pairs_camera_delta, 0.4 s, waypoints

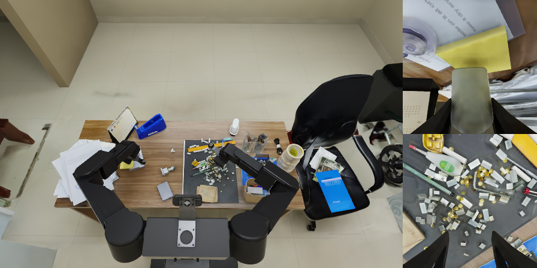R 107 157 1274, -17 42 89, 62 -66 43, 50. L -463 140 1335, -55 26 79, -33 81 -49, 42. Camera 1263, 0 -54 -84

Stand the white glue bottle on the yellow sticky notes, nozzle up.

R: position x=+0 y=+0 z=+0 rotation rx=-0.1 ry=-0.7 rz=+0.5 grip=+1 | L: position x=+0 y=+11 z=+7 rotation rx=-1.2 ry=-0.6 rz=+0.3 grip=-6
